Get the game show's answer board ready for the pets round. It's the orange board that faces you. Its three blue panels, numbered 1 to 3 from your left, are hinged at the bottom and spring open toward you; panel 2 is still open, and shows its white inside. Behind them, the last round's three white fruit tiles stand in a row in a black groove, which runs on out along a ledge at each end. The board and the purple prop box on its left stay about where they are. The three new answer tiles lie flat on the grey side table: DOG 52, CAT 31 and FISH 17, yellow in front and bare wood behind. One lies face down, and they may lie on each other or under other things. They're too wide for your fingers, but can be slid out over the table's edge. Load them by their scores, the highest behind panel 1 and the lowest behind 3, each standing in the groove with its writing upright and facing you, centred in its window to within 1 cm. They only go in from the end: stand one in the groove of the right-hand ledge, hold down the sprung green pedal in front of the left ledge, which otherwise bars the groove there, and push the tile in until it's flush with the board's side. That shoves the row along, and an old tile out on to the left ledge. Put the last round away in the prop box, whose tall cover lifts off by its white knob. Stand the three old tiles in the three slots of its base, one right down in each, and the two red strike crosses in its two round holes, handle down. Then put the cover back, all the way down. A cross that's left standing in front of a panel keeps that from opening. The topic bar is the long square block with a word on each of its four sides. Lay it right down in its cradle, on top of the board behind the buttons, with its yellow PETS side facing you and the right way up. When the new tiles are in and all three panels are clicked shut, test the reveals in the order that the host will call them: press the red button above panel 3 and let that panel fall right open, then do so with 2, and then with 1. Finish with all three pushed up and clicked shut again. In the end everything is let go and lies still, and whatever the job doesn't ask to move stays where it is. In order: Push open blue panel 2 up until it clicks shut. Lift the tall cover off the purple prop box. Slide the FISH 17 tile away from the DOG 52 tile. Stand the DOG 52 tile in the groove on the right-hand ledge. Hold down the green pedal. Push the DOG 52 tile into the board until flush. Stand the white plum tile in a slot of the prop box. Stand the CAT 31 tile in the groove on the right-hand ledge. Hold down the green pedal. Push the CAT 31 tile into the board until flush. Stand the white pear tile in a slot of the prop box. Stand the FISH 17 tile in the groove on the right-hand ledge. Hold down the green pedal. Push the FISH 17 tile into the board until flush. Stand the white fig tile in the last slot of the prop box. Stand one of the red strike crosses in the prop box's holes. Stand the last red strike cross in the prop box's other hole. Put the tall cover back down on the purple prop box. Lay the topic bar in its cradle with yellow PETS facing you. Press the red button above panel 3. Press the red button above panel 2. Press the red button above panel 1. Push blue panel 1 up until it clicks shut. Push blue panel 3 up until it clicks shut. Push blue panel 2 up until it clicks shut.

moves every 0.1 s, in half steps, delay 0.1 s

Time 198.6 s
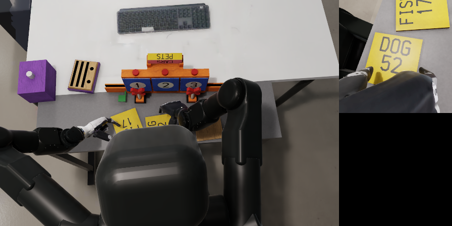C572 R489776335457586472463511592076e544683324 L446771321580556479489548587066e378689292

R492498503 L511500485483480487494
R496496504 L511500483485482489500
R498496504 L505502488490490495500
R498498504 L503502490492490495500
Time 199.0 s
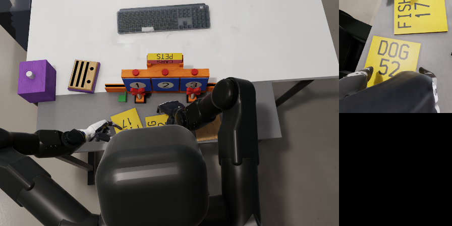C572 R487776335457586472462511592076e540681324 L449770319586549483484556581060e378691292

R498498504 L505502490491488493500
L507502487489486491500
L507502487489486491500
L505502488491488493500
